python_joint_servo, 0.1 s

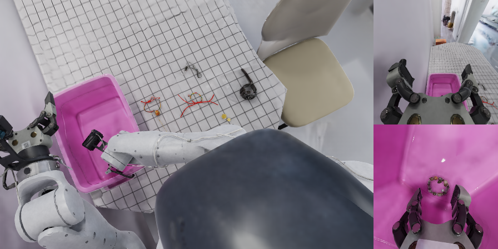R joints -32 -115 6 -35 -25 29 55, 360 227 38, 14 24 -96, 55 -83 -13, 74. L joints 73 -85 -101 -141 78 -2 -66, 472 289 490, 99 0 -12, 0 -100 0, 121. Camera 186 25 1043, 16 -8 -98, -43 -90 0
right.servo_j([-0.558, -2.012, 0.106, -0.620, -0.435, 0.511, 0.952])
right.gripper.move(0.074)
left.servo_j([1.281, -1.483, -1.758, -2.466, 1.353, -0.037, -1.155])
left.gripper.move(0.121)

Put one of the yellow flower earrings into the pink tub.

right.servo_j([-0.556, -2.011, 0.109, -0.623, -0.434, 0.510, 0.951])
right.gripper.move(0.076)
